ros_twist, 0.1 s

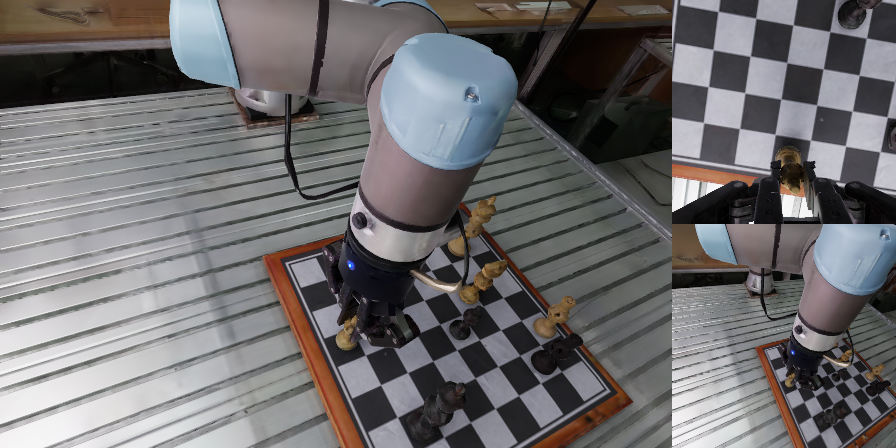R 558 -99 78, 0 0 -100, 98 17 0, 21. Camera 722 -272 500, -55 39 -74, 42 89 16

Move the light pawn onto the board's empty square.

twist: {linear: {x: 0.000, y: 0.000, z: 0.000}, angular: {x: 0.00, y: 0.00, z: 0.00}}
gripper: {position: 0.052}
